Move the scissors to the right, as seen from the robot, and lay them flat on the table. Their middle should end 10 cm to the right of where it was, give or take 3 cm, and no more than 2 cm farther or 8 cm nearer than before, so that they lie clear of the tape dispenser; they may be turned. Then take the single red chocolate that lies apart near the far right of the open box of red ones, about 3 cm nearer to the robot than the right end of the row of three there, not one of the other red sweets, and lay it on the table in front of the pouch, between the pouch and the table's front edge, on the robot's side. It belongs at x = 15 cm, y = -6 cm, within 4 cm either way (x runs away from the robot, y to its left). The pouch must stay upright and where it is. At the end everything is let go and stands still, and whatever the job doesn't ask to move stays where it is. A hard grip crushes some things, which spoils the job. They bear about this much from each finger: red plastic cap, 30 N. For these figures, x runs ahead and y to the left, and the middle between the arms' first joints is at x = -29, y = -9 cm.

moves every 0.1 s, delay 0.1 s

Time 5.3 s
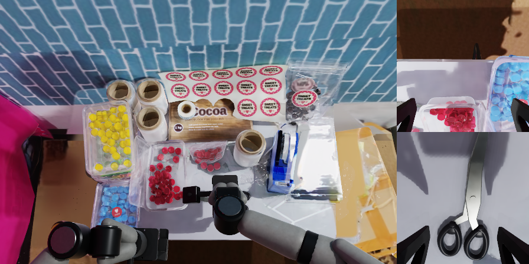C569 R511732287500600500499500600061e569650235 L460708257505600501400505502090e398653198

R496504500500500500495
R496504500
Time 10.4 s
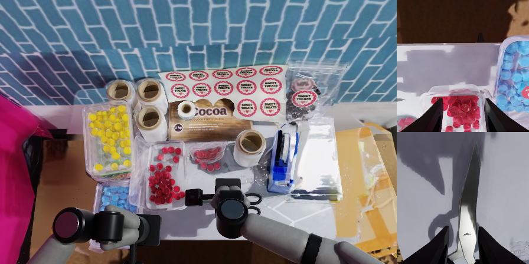C569 R512732284501600499501501600027e571650234 L462710265507600504400507504039e402659202

R526500489 L507502537506503498500
R527504490 L510501537505503497500
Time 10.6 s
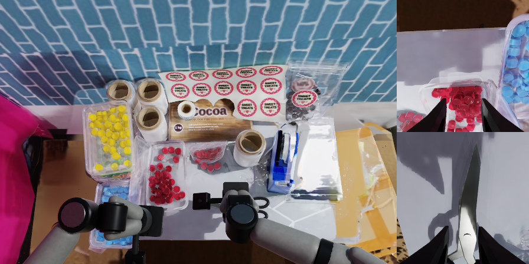C569 R519732281501600499502501600027e576649231 L463711273507599508400507507032e404658207

R526508490 L514504534504505497500e518505524
R524510489 L512505533505504497500e517502523
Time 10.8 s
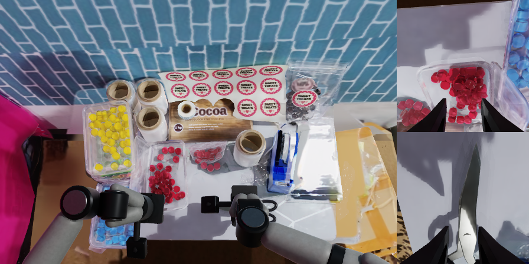C569 R524733279501600500502500600027e581648229 L464712281509599511401508509032e408660212

R516512492 L511502535506504497500
R508513496 L511503536505504497500
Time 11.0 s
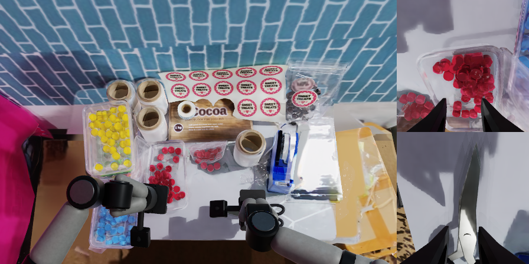C569 R529735277501600499502501600027e584648226 L466713287511598514401509512032e412661216

R504514498 L511503534505503497500
R501508500501499501528 L512502535505503497500
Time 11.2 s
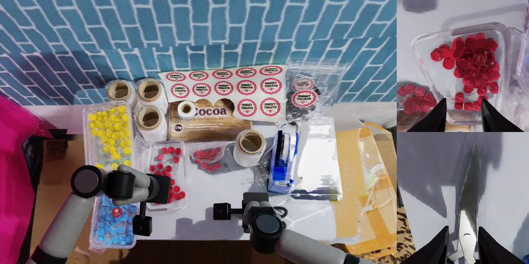C569 R530737276501600499502501600027e585649225 L467715294513598517402510514032e416664220

R500503502501500501528 L512503536505504497500e529506523
R499500503502500501520 L512503534505504497500e529504522
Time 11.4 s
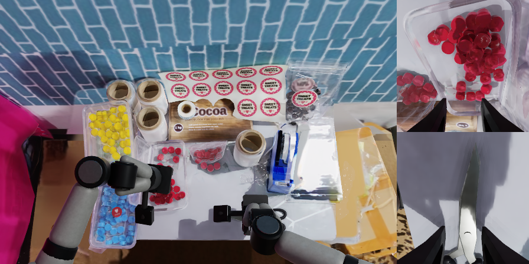C569 R530739275500600498502502600042e585650225 L468716301514597521402511517032e422666224

R499493503 L512506532505504497500
R500487503 L512512532505504497500
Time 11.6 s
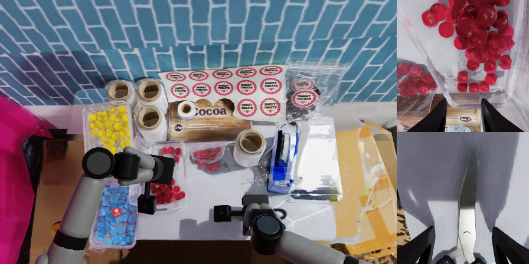C569 R530739275500600499502501600053e585650224 L469717309516596524403511520032e428667228

R499484503 L516517526503504496500
R500489503 L515514510500503497500e502487508
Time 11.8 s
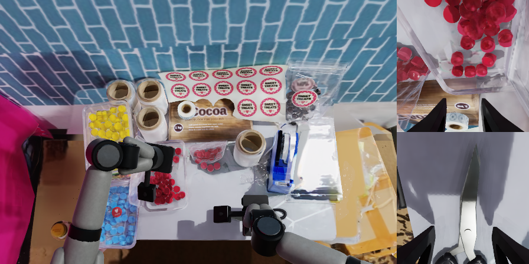C569 R530737275500600499501501600053e586649224 L471719316518594528403512522032e434669231

R503486501 L506510506e493482506
R505482499 L496505509
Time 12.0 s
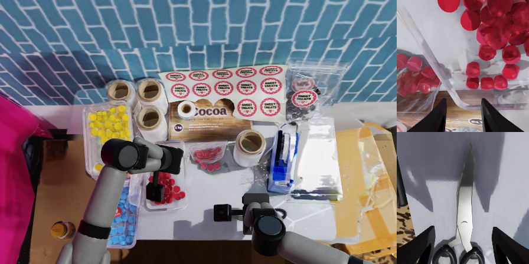C569 R530735275500600500502500600053e586648224 L475723315521594525404515525032e436668232

R506480500 L496508508
R506484501 L502509503
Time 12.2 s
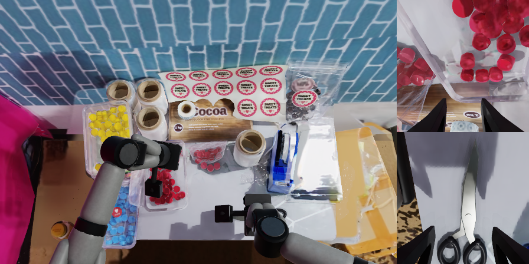C569 R531732274500600500501500600053e588645224 L473723319520594528404514524032e435665234

R504488500 L503509501e498488504
R503490500 L504507502e497486504
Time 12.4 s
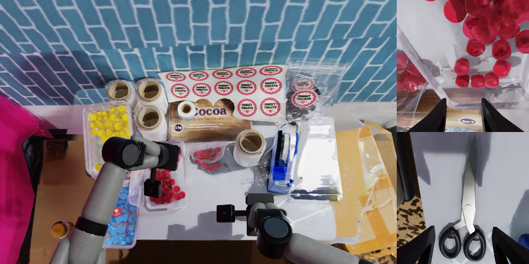C569 R532729274500600500502500600053e589643223 L473726319519594527404513523032e435664234

R502491500 L502501503
R502492501 L499500504
